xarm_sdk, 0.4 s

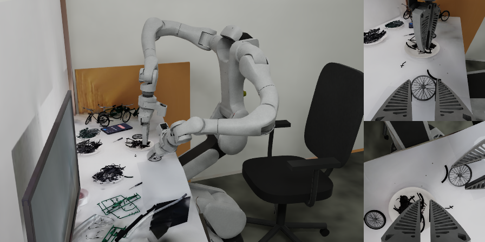R 435 -57 50, 8 -4 -100, 46 89 0, 21. L 421 65 19, 12 -76 -64, -99 -15 0, 60. Camera 884 1682 809, -33 -88 -34, -94 35 0
right.set_servo_cartesian([435.1, -56.7, 50.4, 179.9, 5.1, 152.8])
right.set_gripper_position(149)
left.set_servo_cartesian([421.4, 65.2, 19.1, 179.9, -50.1, -81.1])
left.set_gripper_position(426)

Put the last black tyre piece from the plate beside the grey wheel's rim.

right.set_servo_cartesian([437.6, -63.8, 49.0, 180.2, 5.1, 153.1])
right.set_gripper_position(151)
left.set_servo_cartesian([421.4, 65.3, 18.9, 179.9, -50.1, -81.1])
left.set_gripper_position(405)
